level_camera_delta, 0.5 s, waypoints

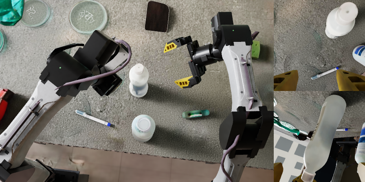R 113 864 324, -79 61 -6, 34 36 -87, 93. L -85 787 271, 20 93 31, 71 8 -70, 48. Camera 1049, 0 96 27, 100 0 0

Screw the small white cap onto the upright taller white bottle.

R504520494498496495501 L496497494499500498501
